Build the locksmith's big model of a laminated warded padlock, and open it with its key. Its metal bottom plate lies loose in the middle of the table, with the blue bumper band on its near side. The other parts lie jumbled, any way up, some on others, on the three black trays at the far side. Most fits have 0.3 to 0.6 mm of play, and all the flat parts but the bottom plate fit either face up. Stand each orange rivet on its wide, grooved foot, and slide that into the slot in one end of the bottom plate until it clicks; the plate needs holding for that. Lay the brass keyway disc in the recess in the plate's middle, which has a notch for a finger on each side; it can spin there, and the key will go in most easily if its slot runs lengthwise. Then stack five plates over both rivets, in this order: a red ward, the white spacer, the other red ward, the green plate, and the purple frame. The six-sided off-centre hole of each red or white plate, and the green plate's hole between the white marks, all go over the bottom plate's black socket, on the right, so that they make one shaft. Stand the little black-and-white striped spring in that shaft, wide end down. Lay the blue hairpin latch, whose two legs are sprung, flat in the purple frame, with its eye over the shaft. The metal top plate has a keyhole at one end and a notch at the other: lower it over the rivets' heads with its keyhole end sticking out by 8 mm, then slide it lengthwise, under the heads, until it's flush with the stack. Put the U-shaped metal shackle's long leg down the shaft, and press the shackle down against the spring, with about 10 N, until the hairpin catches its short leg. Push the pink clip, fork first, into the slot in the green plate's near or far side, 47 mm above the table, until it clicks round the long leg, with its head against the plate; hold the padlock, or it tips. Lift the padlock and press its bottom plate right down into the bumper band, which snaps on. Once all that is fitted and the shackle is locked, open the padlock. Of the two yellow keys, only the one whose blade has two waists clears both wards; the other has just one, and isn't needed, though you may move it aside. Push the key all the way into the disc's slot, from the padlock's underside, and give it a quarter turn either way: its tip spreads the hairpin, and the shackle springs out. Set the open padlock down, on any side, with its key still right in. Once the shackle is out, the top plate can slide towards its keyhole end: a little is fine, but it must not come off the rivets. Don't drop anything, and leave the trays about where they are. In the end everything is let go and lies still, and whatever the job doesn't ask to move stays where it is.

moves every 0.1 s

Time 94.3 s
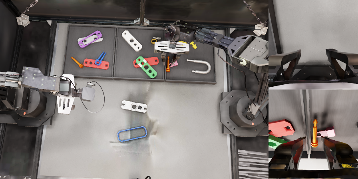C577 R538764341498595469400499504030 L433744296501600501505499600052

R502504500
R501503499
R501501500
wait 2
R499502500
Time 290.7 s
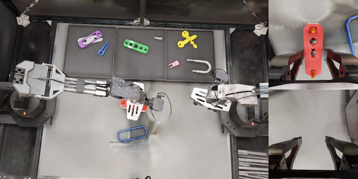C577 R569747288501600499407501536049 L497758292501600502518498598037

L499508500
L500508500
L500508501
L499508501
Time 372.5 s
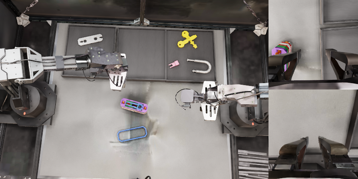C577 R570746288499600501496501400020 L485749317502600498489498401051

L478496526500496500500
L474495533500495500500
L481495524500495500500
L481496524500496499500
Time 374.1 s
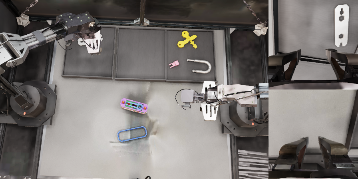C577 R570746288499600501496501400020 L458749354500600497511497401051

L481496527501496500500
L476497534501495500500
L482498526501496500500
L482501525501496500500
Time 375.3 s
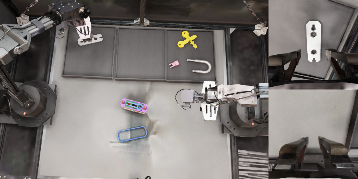C577 R570746288499600501496501400020 L447756373499600499522499402051

L498512499500499500500
L497510499
L497509499
L498509499
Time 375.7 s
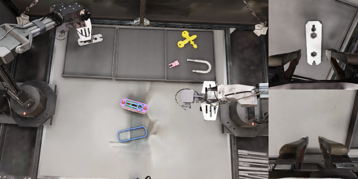C577 R570746288499600501496501400020 L447760373500600499522499402051

L498509500499498500500
L497506500
L497504499
L497502499
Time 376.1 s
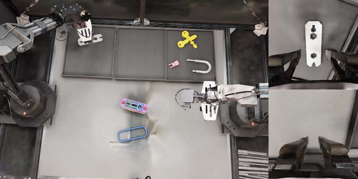C577 R570746288499600501496501400020 L447761373500600499523499403051

L498501499
L497501499
L498501499
L498501499
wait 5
L500505500
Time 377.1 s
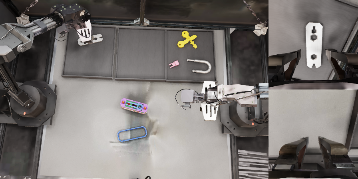C577 R570746288499600500496500400020 L446762372499600498523498403051

L500510500
L500511501
L500511500
L500510500
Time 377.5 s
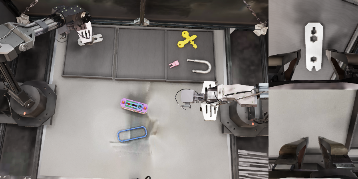C577 R570746288499600500496500400020 L446765373500600498524498403051

L500510500
L500507500
L499506500
L500507500
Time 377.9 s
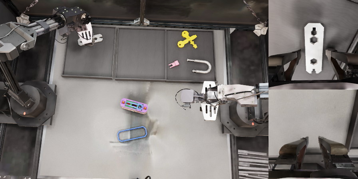C577 R570746288499600500496500400020 L446767373500600498524498403051

L500506500
L500504500
L499503500
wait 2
L499502499
L500502499
hold
L500502499
L499502500
L499502499
hold
L499502500
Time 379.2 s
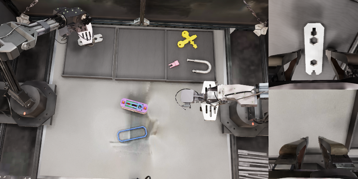C577 R570746288499600501496500400020 L446768373500600498524498403051

L499501500500500501460
L500500500500500501460
L501500498499501500463
L501500498499501500463
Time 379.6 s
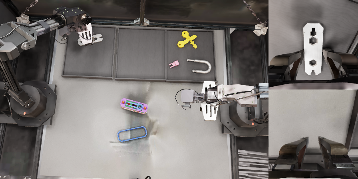C577 R570746288499600501496500400020 L446768373500600499524499403038

L500500498500501501463
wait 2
R495501500505499501500 L500485499
R491502499509497501500 L500471499
R488503498513495502500 L502457501
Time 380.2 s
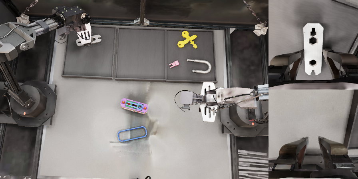C577 R568747288499600507497507400020 L444764371497600496524497403038

R490501499509496501500 L505463505503501498490
R489501500509496503500 L506463503503502498490
R488501501511497504500 L507457503503504498490
R486502499513496505500 L508451502503505498490
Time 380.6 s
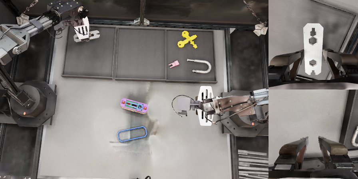C577 R565748288496598520500520402020 L444753371497600496523496403038

R489501499509496504500 L508463502503504498490
R489502500509496505500 L515470491503505498490
R487502501511497507500 L522473482503506498490
R486503499513496507500 L526471475503507498490
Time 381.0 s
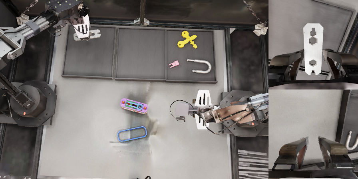C577 R561748288490595530501530405020 L447746368497600496519497402038

R487505499512495508500 L528479471502507498490
R487505500512496509500 L527486469502507498490
R487505501512496509500 L528492467502507499490
R492503500508497506500 L519494476502505499490
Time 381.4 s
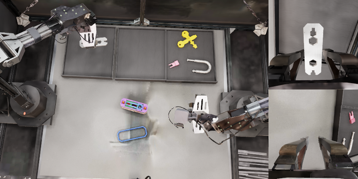C577 R556749288479587543500544410020 L456742356497600497510497401038

R491504500507497506480 L519495477502505499490
R489504501507497509480 L520495474502504499490
R486504500509496511492 L525495466502506499490
R491503500507496507500 L520495475502505498490
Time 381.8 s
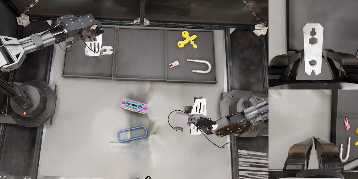C577 R551750288469581550497552414000 L462742346497600497505497400038

R490504499506496508500 L519495476501505498490
R489504501505497510500 L521495474501505498490
R486505499505496512500 L526496466501506498490
R490503500504496508500 L520496475501505499490
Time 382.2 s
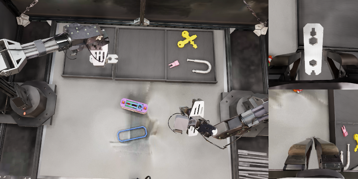C577 R547751288458574553492555417000 L467741336497600498499498400038

R489503499503496509500 L520495475501505499490
R487504500502497511500 L522497473501505499490
R484506498501496513500 L528497467501506498490
R490504499502496508500 L523495476501505498490
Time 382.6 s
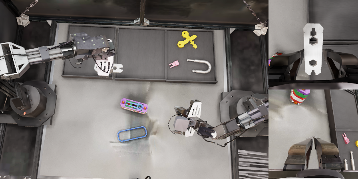C577 R542752287447566553486555418000 L473741326497600498494498400038

R489504499500497508500 L522496477501504498490
R487504499497497510500 L524496474501504498490
R484505499496497512500 L529496466501506498490
R490504502498498508500 L523496473501506498490
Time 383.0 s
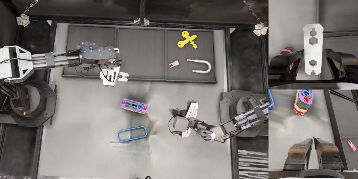C577 R536754286438561549482549415000 L479741317497600498489498401038

R490505502497499507500 L522495475501505498490
R487504501494499509500 L525494472501505498490
R485505501493499510500 L529495466501506498490
R491504502496499506500 L522495474501505498490
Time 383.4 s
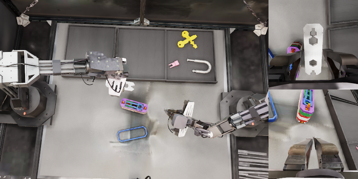C577 R531755286431557544477540412000 L485742307497600499483498401038

R491504501495499505500 L521495474500505498490
R489505501492499506500 L524496472500505498490
R486505501490499507500 L528496465500505498490
R491503502494499505500 L521496472501505498490
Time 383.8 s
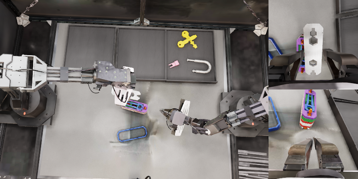C577 R526756285426555538474529408000 L491742298496600499478498402038

R491503501494499505500 L517503478500504498490
R490502500493499505500 L515510483500503498490
R490503501492500504500 L515512485500503498490
R491501500493500504500 L514510485500503497490
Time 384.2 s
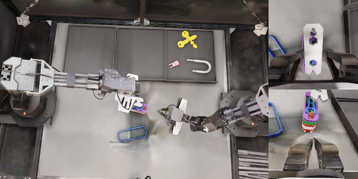C577 R523758285423554533473519406000 L494747294496600499475498403038

R491500499494500504500 L513506486500503497490
R494499499497499502500 L510502490500501497490
R494499501496500502500 L508497493
R492499501494501503500 L507494495
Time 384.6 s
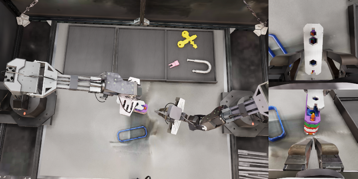C577 R521758285421554529473512405000 L495749292496600499474498403038

R491500500494500503500 L506495496
R490500500494500503500 L507494495
R490500500494500503500 L506494496
R491500499494500503500 L505496496
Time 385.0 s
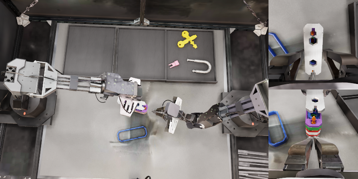C577 R518759284420554525472504404000 L496749291497600499474499404038

R494499501496500503500 L503497498
R496498500 L502497499
R498497501 L501498500
R499497501
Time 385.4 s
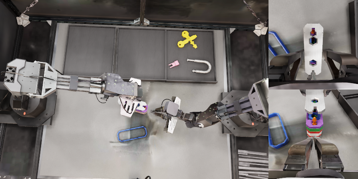C577 R517759284419554524473501404000 L497748291498600499474499404038

R499497502
R499497502
R499497501
hold
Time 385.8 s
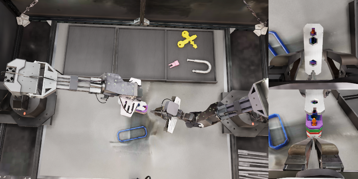C577 R517759285419553524472501404000 L497748290498600499474499404038

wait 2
L499502499
L499503500500500498490
L499504500
L497505500
L496505500
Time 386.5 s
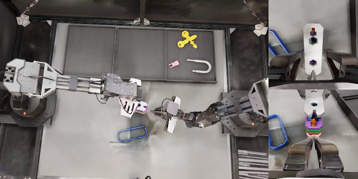C577 R517759285418553524472501404000 L498749290500600499473499404038

L496506500
L496507500
L497508500
L497509500
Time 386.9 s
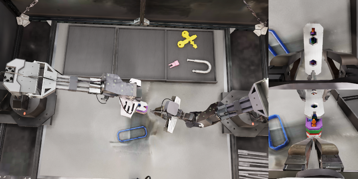C577 R517758285418553524472501404000 L498750290501600499473499404038

L496510500
L495513500
L495514500
L496514500
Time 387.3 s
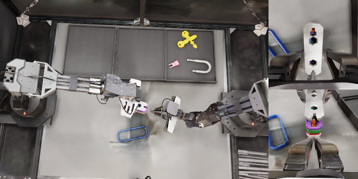C577 R517758285418553524472501404000 L498751290502600499473500404038

L495515500500499503490
L495514501500499503490
L495513501
L495513501500500503490
L495512500500500503490
L495512501500500503490
L495511501500500503490
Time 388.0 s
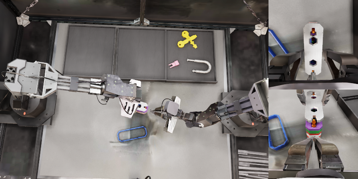C577 R517758285418553524472501404000 L498752290502600499474499403038

L495511501500500503490
L495511501
L495509501
L497504501
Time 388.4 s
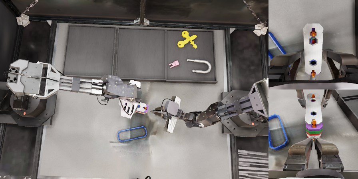C577 R517758285418553524472501404000 L497755290500600499474499403038

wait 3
R496501501 L501501501
R490500503
R488499503
R490501503
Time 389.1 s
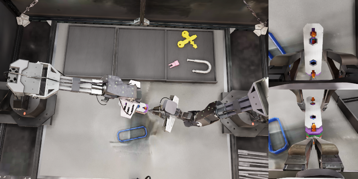C577 R514758285418552524472500404000 L497755290500600499474499403038

R494503502 L502500499
R494502502 L504500500
R494502502 L506500499
R494503502 L508500499
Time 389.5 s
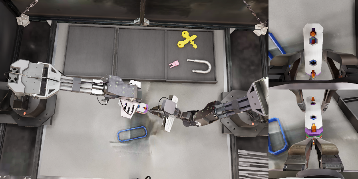C577 R514758285418553524472500404000 L497755290499600499474499403038

R493501502 L510501498
R493501502 L511500498
R493500503 L510500498
R493500503 L510500497
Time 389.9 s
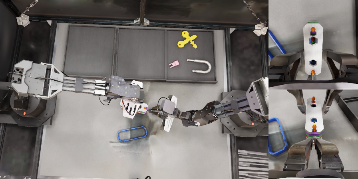C577 R513758286419553523472500404000 L499755290498600499474498403038

R494500502 L509500498
R494499502 L508500498
R496500502 L506499498
R499501501 L502500499
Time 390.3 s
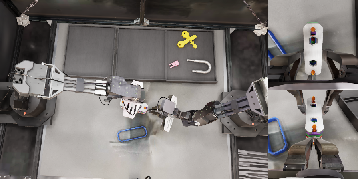C577 R513758286419553523472500404000 L499755290497600499474498403038

R501500501 L500500500
R502501501 L499500500
hold
hold
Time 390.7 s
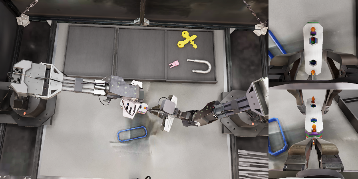C577 R513758286418553524472500404000 L499755290499600499474498403038

hold
hold
hold
hold
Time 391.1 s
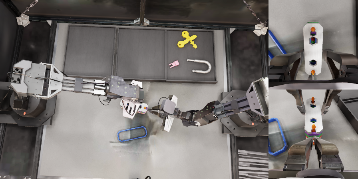C577 R513758286418552524472500404000 L499755290499600499474498403038

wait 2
L500500500500500500514
L500500500500500500512
L500499500500500499510
hold
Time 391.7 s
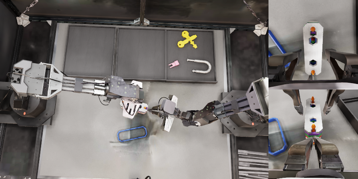C577 R513758286418552524472500404000 L499755290499600499474499403048

hold
L500498500
L500498500
L501498500
L501498499
L501498500
L501498500
hold
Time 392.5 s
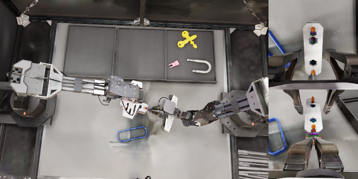C577 R513758286418552524472500404000 L499755290500600499474499403048

hold
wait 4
R511493501500503499500 L497485500
R522485502499505499500 L493470501
R523482501498505500500 L493467501
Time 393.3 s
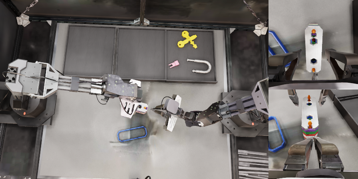C577 R518756287420554527468501405000 L497750290499600499474498403048

R521487508497509500500 L482478501
R518493514496512499500 L471490501
R517496516496514498500 L465496501
R516498516495514498500 L462500502
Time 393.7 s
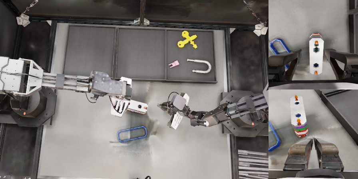C577 R525754291426557536455497411000 L487745290500600498474498403048

R515498516495514498500 L460502501
R515498516495514498500 L462502502
R515499516495514498535 L461503503
R515498516494515498535 L459504504
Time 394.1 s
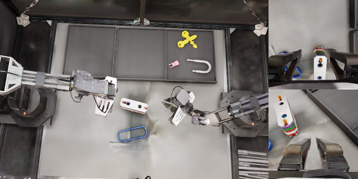C577 R530754296434561543441493420019 L473744291501600498474499403048

R514499517494514498525 L462504503
R513498516494514498507 L460505504
R513499516494515498500 L459505505
R510498515494514499500 L460506505
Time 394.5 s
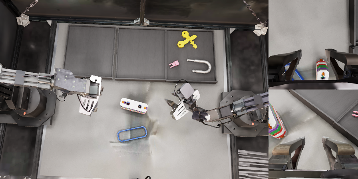C577 R536755301445567549428490432035 L459744292502600498474499404048

R508496514493514500500 L461505504
R508496514493514500500 L458506504
R508496513492514500500 L460506504
R508496513492514500500 L460509504500500503500
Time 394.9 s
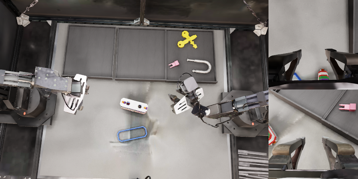C577 R540755305454572552417486446035 L446744293503600498474499404048

R508496513492515501500 L458513504500500504500
R506496511493513501500 L464513504500499504500
R507497513491515501500 L478511503500499504500
R509497514490517501500 L490509502500500503500
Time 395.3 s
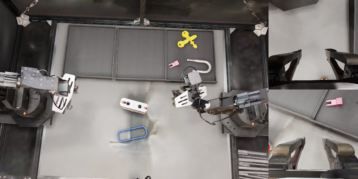C577 R545755309464578552409482463035 L436745294503600498474499404048

R510497516489520501500 L496507502501500503500
R509496516488520502500 L497506502500500504500
R510497515488520502500 L497506502500499504500
R509496515488520503500 L498506502500499504500
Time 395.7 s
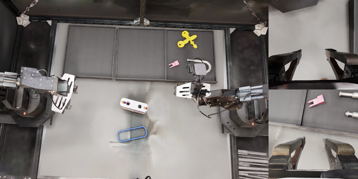C577 R550755315476585548403478490035 L435746294502600498473499404048

R509496515488520503500 L499505501
R508496515488520504500 L500503501
R508496515488519504500
R508496515488519504500
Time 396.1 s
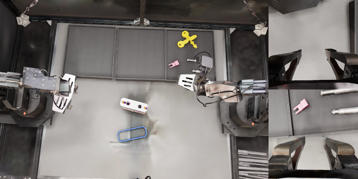C577 R555755319484591539404476516035 L435747294500600498474498403048

R508497514489519505500
R507496515489520505500
R505495515489519506500
R507497515489519506500
